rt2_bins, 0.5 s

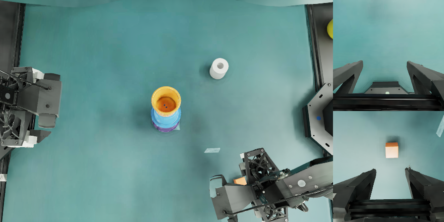R -158 -194 93, -1 1 -100, 97 26 0, 43. L -7 255 168, -1 -25 -97, -100 3 0, 65. Camera -133 4 790, 21 -1 -98, -1 -100 0

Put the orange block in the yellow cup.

0 129 131 96 125 127 120 83 128 128 128 128 128 128 0
